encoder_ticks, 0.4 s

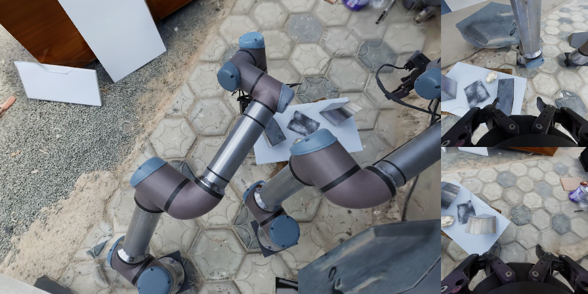R joints 12 -73 65 -85 -75 -280, 330 -821 467, 26 0 -97, 38 -92 10, 88. L joints 34 -48 33 -61 -114 -53, 414 -318 422, -45 -6 -89, -3 100 -5, 88. Camera 64 -19 1343, 30 -11 -95, -35 -94 0
2187,1217,2790,1076,1196,-1137,88,2435,1498,2418,1355,748,1441,88

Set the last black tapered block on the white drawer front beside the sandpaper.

done
